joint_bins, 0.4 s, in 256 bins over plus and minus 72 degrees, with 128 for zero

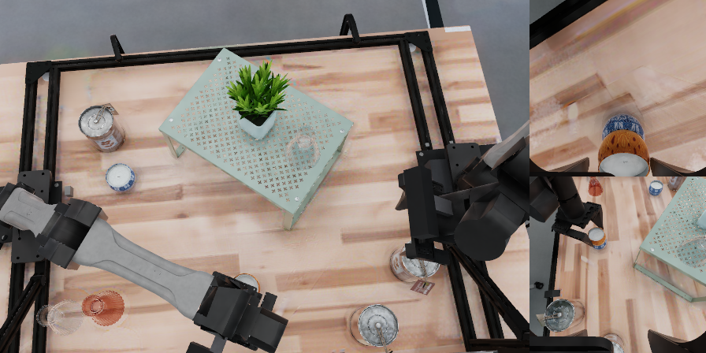R joints 44 61 61 -59 28 39, -118 -257 250, 3 65 -76, 100 -5 -1, 74. L joints -31 142 128 -75 -5 86, -178 11 67, 6 -5 -100, 42 91 -2, 74. Camera -267 -17 993, 32 -2 -95, -5 -100 0

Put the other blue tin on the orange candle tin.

128 128 128 128 128 128 255 133 102 93 137 132 118 253
